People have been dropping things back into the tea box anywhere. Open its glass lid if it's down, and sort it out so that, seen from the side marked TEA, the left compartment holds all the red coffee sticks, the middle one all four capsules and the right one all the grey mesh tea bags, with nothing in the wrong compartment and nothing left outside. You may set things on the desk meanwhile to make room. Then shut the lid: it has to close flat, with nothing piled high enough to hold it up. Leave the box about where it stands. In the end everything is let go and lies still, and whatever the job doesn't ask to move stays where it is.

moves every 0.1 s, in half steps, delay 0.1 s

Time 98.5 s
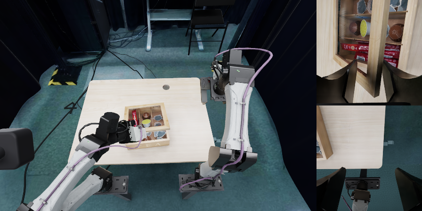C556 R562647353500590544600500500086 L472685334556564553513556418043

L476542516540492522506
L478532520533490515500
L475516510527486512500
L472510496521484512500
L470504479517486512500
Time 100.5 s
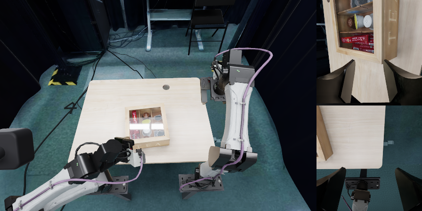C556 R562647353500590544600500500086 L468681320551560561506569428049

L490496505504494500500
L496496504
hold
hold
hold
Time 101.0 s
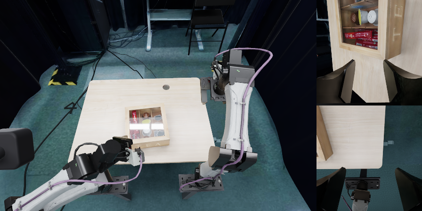C556 R562647353500590544600500500086 L466681321549559564507571430049

hold
hold
hold
hold
hold
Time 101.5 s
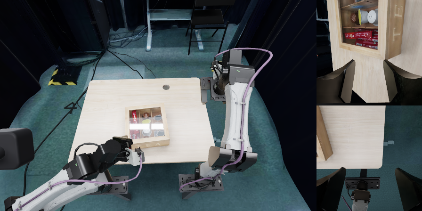C556 R562647353500590544600500500086 L466681321549559564507571430049

hold
hold
hold
hold
hold
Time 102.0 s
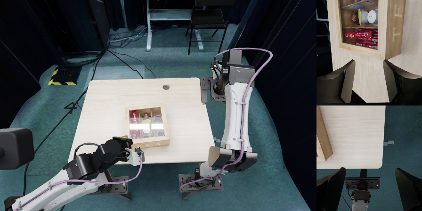C556 R562647353500590544600500500086 L466681321549559564507571429049

done
